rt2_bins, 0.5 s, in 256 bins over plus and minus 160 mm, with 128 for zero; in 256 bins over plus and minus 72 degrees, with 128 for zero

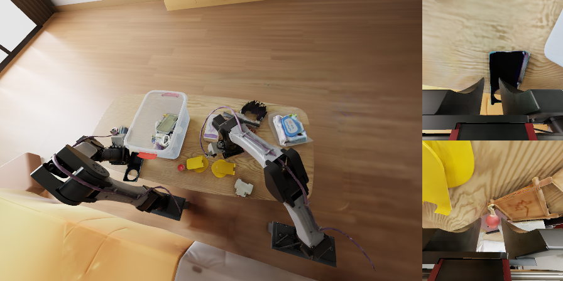R 331 3 18, -1 -2 -100, 86 51 -2, 48. L 151 571 20, 32 3 -95, 15 -99 2, 34. Camera 54 -2 728, 38 19 -90, 23 -97 -11

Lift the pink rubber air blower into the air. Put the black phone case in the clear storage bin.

0 128 128 128 128 128 128 128 128 128 128 128 129 128 169
